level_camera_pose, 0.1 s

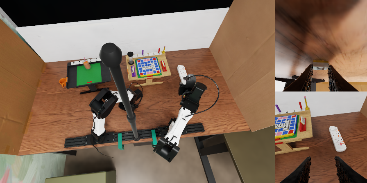R 281 761 472, 0 43 90, 100 2 -1, 37. L -153 997 425, -48 85 21, -39 1 -92, 21. Camera 1011, -2 88 48, 100 2 0
R570690368500543590600502499037 L462749356452585521461501408021

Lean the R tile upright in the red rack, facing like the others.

R563684372483546587596528504037 L464745358459587525462509408009
